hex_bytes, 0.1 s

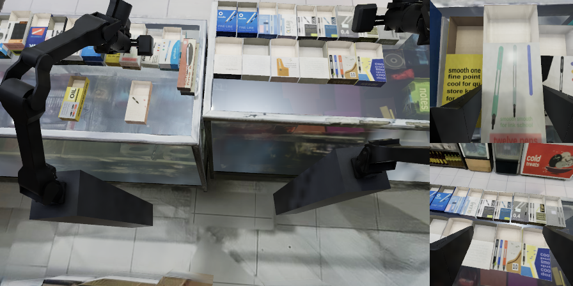R 420 577 549, -7 68 73, 100 1 9, 86. L -295 791 609, 3 89 45, 100 0 -6, 63. Camera 833, -1 95 32, 100 1 0

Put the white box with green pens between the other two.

8008008008008008000007FC7FE8048008008004C3
